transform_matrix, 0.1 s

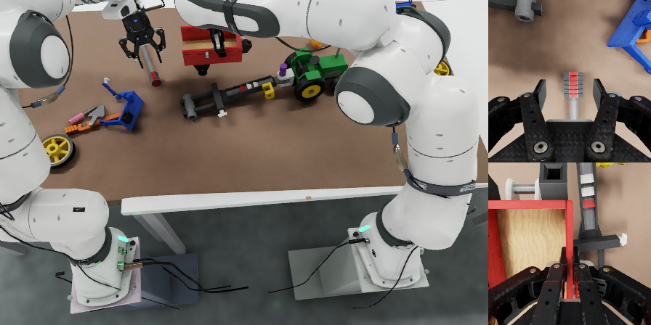R 492 41 182, 1 -12 -99, -100 -8 0, 8. L 550 273 91, -36 -12 -93, -31 95 -1, 58. Camera -235 17 914, 44 -3 -90, -6 -100 0
right matrix: 0.075 -0.997 0.009 0.492 -0.990 -0.076 -0.122 0.041 0.122 0.000 -0.993 0.182; gripper: 0.008
left matrix: -0.882 -0.309 -0.355 0.550 -0.283 0.951 -0.125 0.273 0.377 -0.010 -0.926 0.091; gripper: 0.058

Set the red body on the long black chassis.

right matrix: 0.104 -0.993 0.048 0.452 -0.976 -0.112 -0.186 0.056 0.190 -0.028 -0.981 0.195; gripper: 0.000
left matrix: -0.882 -0.309 -0.357 0.550 -0.283 0.951 -0.125 0.274 0.378 -0.010 -0.926 0.091
